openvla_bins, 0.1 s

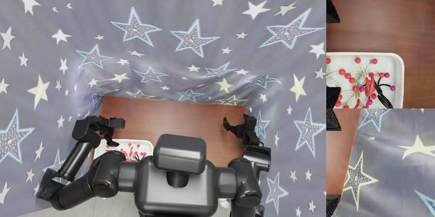R 409 43 1245, -14 -58 80, 99 -16 6, 105. L -252 157 1241, 34 40 86, -2 91 -41, 105. Camera 1396, 1 -31 -95

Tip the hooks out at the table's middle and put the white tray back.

128 128 128 128 128 128 255 130 132 140 128 127 127 158
